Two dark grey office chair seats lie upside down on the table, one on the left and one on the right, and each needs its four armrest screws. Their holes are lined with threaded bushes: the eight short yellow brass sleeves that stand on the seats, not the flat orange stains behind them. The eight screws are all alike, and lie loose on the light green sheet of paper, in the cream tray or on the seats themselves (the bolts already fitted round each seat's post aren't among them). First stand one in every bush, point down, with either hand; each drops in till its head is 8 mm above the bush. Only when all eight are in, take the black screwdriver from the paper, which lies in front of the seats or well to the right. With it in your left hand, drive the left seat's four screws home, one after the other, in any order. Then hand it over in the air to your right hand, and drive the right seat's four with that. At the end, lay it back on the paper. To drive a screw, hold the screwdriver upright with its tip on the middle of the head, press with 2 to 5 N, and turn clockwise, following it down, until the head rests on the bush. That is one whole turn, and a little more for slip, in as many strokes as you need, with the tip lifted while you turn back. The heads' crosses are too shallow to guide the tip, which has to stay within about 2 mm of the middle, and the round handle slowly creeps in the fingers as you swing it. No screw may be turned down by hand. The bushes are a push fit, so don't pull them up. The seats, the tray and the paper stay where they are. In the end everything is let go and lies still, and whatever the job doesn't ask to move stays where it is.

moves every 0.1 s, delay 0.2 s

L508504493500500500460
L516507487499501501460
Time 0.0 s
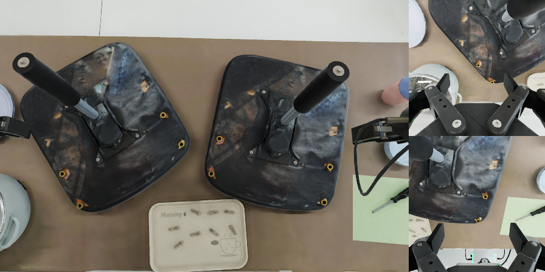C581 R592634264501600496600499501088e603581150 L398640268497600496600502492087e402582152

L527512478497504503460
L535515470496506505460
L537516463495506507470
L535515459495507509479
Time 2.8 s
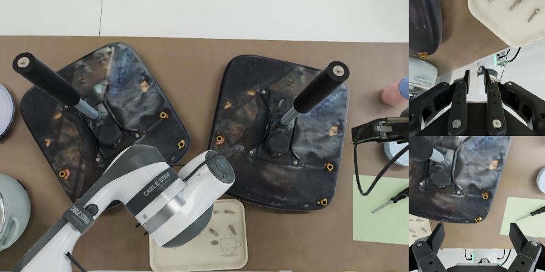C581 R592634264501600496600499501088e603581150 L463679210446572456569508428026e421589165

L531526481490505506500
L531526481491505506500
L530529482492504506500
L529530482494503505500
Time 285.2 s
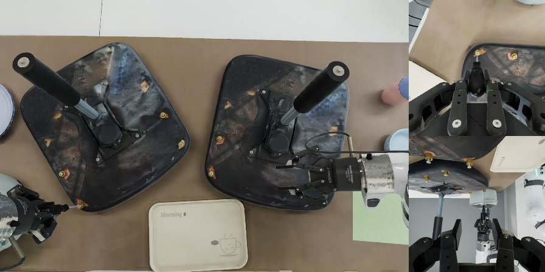C581 R548659245409542495505499400045e604580140 L412665225503600496440505580026e420587108

L499497495504496503490
L499497495504497503490
L498497497504498503490
L498498499503499502490
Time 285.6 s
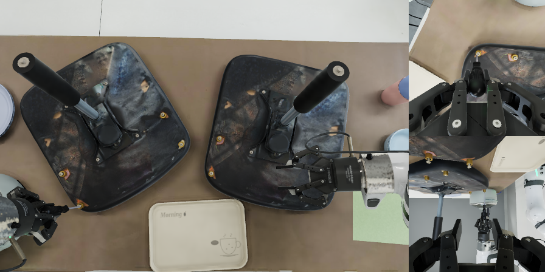C581 R548659245409542495505499400045e604580140 L412665224502600497438504578026e421588107

hold
L500501502
L500502503
L501502503
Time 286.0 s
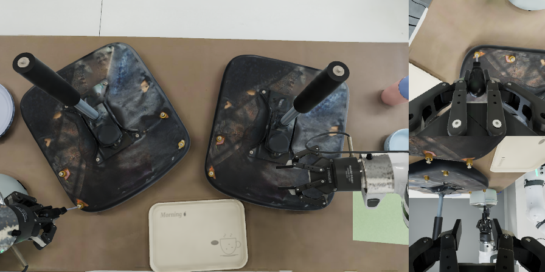C581 R548659245409542495505499400045e604580140 L411664223500600501437499578026e423590103

L501502503
L501502503
L501502503
L501503503
L501503502
L501503502
L501502502
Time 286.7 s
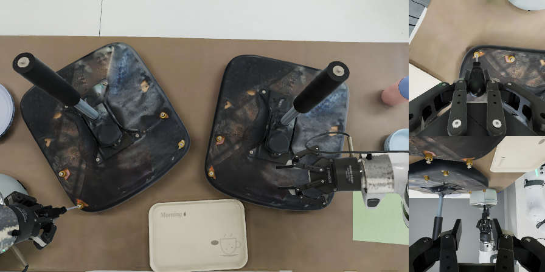C581 R548659245409542495505499400045e604580140 L411664223500600501437499577026e423590103

L501501501
hold
hold
L502501500
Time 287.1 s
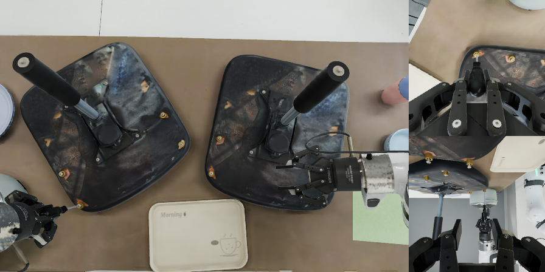C581 R548659245409542495505499400045e604580140 L411665224500600500437500578026e423589104

hold
L501501500
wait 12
L501501499499501500490e499500501
L501501499499505500490e499500501
L501501499500511500490e499500501
L501501499500517500490e500500501
L501501499500523500490e500500500
L500501499500527500490e500500500
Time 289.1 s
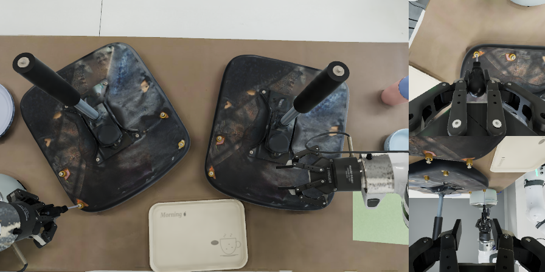C581 R548659245409542495505499400045e604580140 L411665224500600500443500582026e422589104

L500501499500531500490e500500500
L500501499500533500490e500500500
L500501499500534500490e500500500
L500501499500534500490e500500500
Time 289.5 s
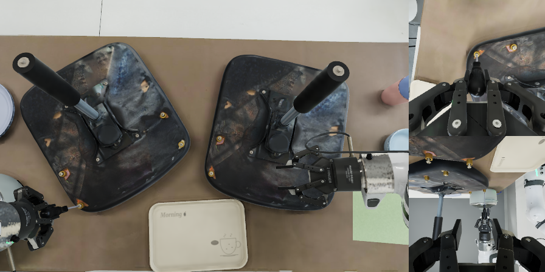C581 R548659245409542495505499400045e604580140 L412665224500600500468500595026e422589104

L500501499500533500490e500500500
L500501499500530500490e500500500
L500501499500526500490e500500500
L500500499500520500490e500500500
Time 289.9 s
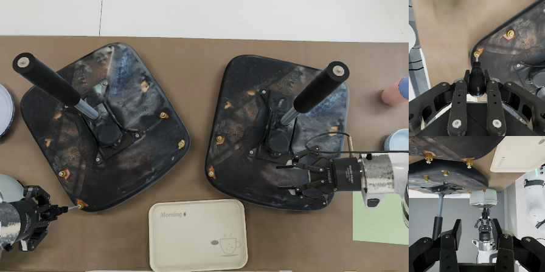C581 R548659245409542495505499400045e604580140 L412665224500600500504500600026e422589104

L500500499500514500490e500500500
L500500499500507500490e500500500
L500500499500503500490
hold
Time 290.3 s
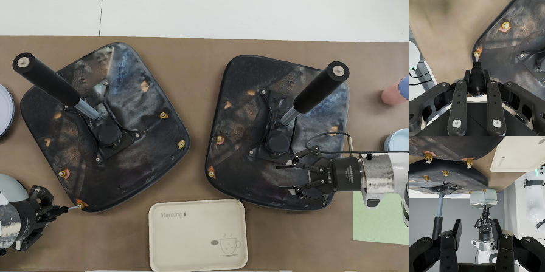C581 R548659245409542495505499400045e604580140 L412665224500600500524500597026e422589104

hold
hold
L500500499500502500490e500500500
L500500499500506500490e500500500
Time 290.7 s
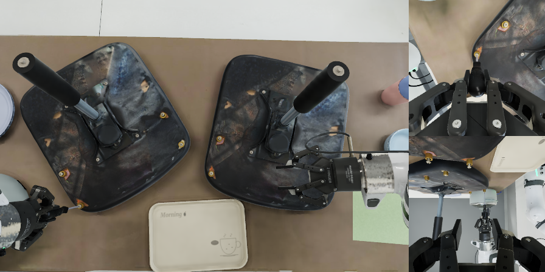C581 R548659245409542495505499400045e604580140 L412665224500600500526500597026e422589104

L500500499500511500490e500500500
L500500500500517500490e500500500
L500500500500522500490e500500501
L500501500500527500490e500500501
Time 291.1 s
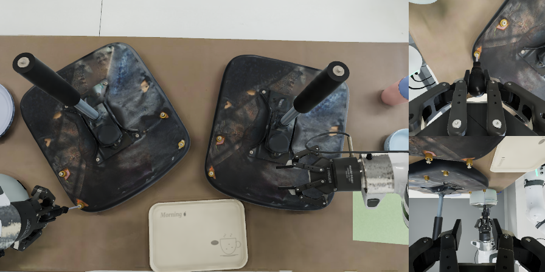C581 R548659245409542495505499400045e604580140 L412665224500600500533500594026e422589104

L499501500500531500490e500499501
L499501500500533500490e500499501
L499500501500534500490e500499502
L499500501500534500490e500499502
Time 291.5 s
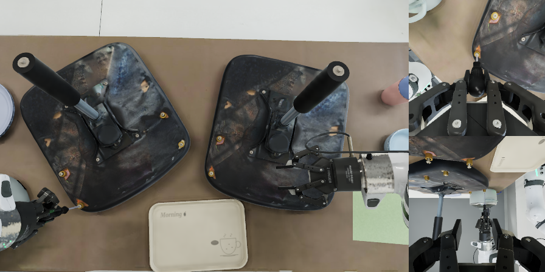C581 R548659245409542495505499400045e604580140 L412665223500600500559500581026e422589104

L499500501500532500490e500499502
L499500501500530500490e500499502
L499500501500526500490e500499502
L499500501500520500490e500499502
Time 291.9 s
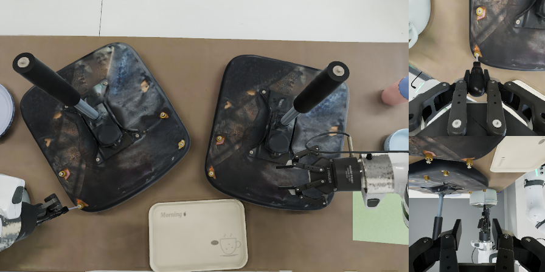C581 R548659245409542495505499400045e604580140 L412666223500600500583500555026e422589105

L499500501500514500490e500499501
L499500501500507500490e500499501
L499500501500503500490
hold
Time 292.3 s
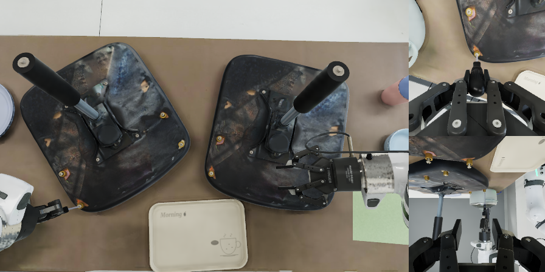C581 R548659245409542495505499400045e604580140 L412666223500600499593500537026e422589105

hold
hold
L499500501500502500490e500500501
L499500501500506500490e500500501
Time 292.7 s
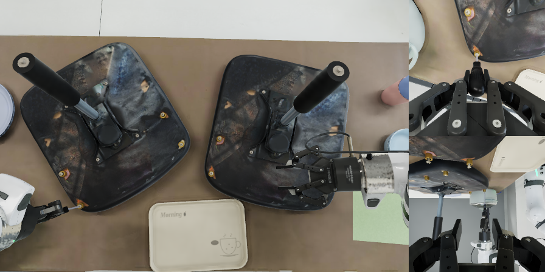C581 R548659245409542495505499400045e604580140 L412666223500600499594500535026e422589105

L499500501500511500490e500500501
L499500501500517500490e500500501
L499500500500522500490e500500500
L499500500500527500490e500500500
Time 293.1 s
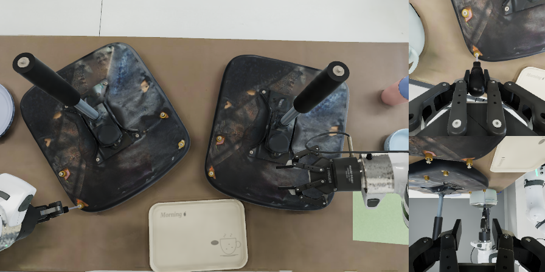C581 R548659245409542495505499400045e604580140 L412666224501600499596500528026e422589105

L499500500500531500490e500500500
L499500500500533500490e500500500
L499500500500534500490e500500500
L499500500500534500490e500500500
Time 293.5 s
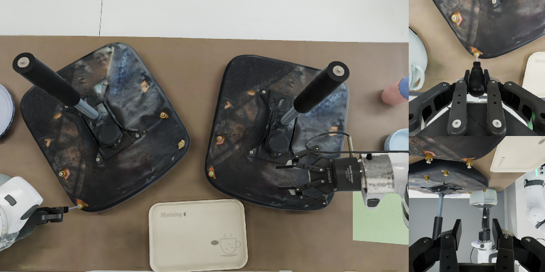C581 R548659245409542495505499400045e604580140 L412666224501600499600499499026e422589105

L499500500500532500490e500500500
L499500500500530500490e500500500
L499500500500526500490e501500500
L499500500500520500490e501500499
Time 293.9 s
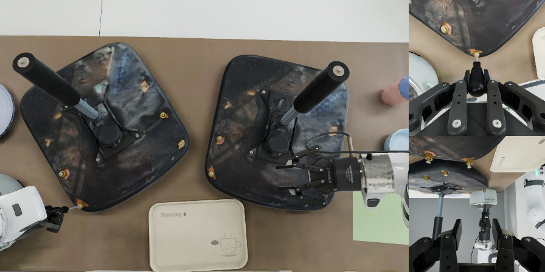C581 R548659245409542495505499400045e604580140 L411666224501600499594499465026e422588105

L499500500500514501490e501500499
L499500500500508501490e501500499
L499500500500504501490
hold
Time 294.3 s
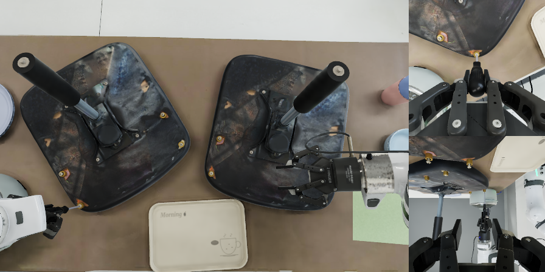C581 R548659245409542495505499400045e604580140 L411666224501600499584499446026e422588105

hold
hold
L499500500500501501490e501501499
L499500500500505501490e501501499
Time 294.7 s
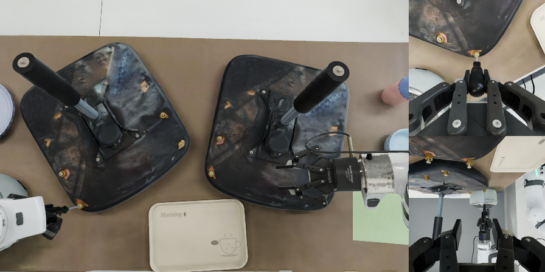C581 R548659245409542495505499400045e604580140 L411666224501600499583499444026e422588105

L499500500500511501490e501501499
L498500500500517500490e501501499
L498500500500522500490e501501499
L498500499500527500490e501501499
L498500499500531500490e501501499
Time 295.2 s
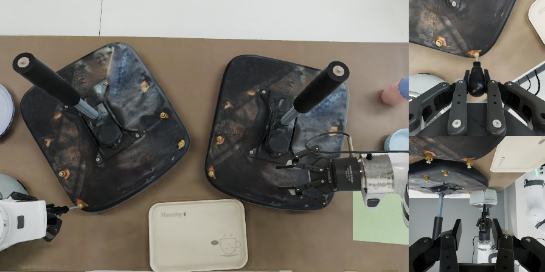C581 R548659245409542495505499400045e604580140 L412666224501600499575499434026e422588106

L498500499500533500490e501501499
L498500499500534500490e501501499
L498500499501533500490e501501498
L498500499501532500490e501501498
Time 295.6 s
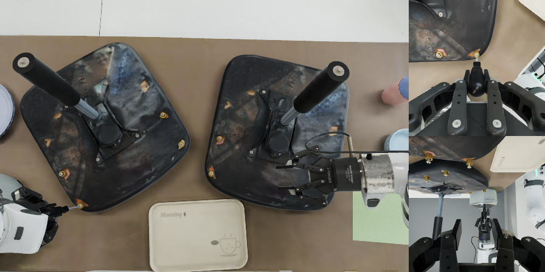C581 R548659245409542495505499400045e604580140 L411666224501600499550499413026e422588106

L498500499501529500490e501501498
L498500499501526500490e501501498
L498500499501520500490e501501498
L498500499500514500490e501501498
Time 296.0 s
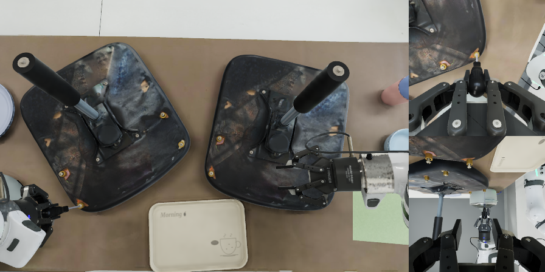C581 R548659245409542495505499400045e604580140 L411666224501600499518499402026e422588106

L498500499500507500490e501501498
L498500499500503500490
L498500499
L498499499
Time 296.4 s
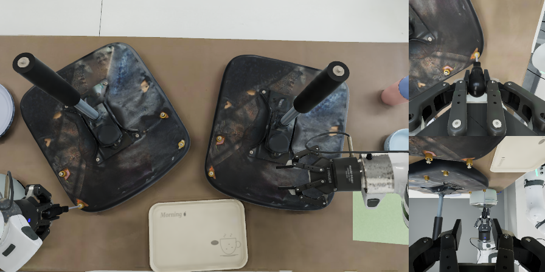C581 R548659245409542495505499400045e604580140 L411666224501600499504499400026e422588106

L498499499
L498499499
L498499499
L498499499
L498499499
L498499499
L498499499
L498499499
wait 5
L500500499501502501490e501501497
L500500499501506500490e501501497
L500500499501511500490e501501497
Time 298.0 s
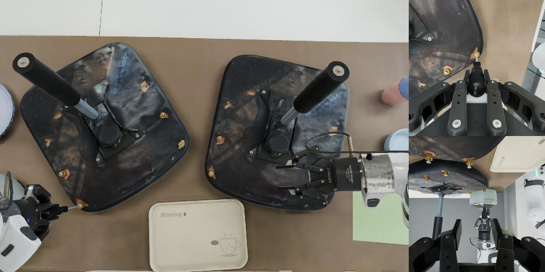C581 R548659245409542495505499400045e604580140 L411666224501600499503499400026e422588106

L500500499501517500490e501501497
L500500499501523500490e501501497
L500500499501527500490e501501497
L500500499501531500490e501501497
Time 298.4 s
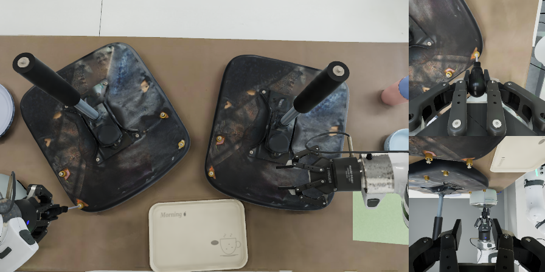C581 R548659245409542495505499400045e604580140 L411666224501600499490499400026e422588106

L500500499501533500490e501501497
L500500499501534500490e501501497
L501500499501534500490e501501497
L501500499501532500490e500501497
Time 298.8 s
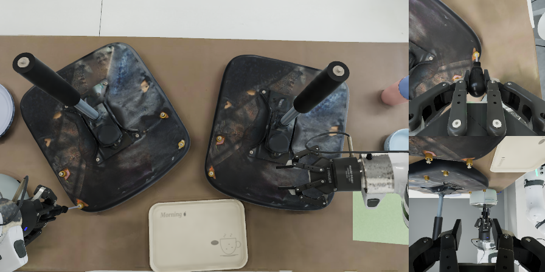C581 R548659245409542495505499400045e604580140 L411666224501600498459499409026e422588106

L501500499501530500490e500501497
L501500499501526500490e500501497
L501500499501521500490e500501497
L501500499501514500490e500501497
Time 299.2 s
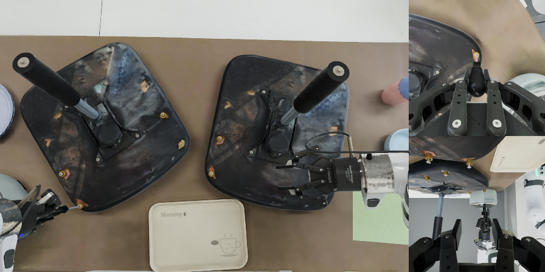C581 R548659245409542495505499400045e604580140 L411666224501600498431499427026e422588106

L501500499501508500490e500501497
L501500499501504500490
hold
hold
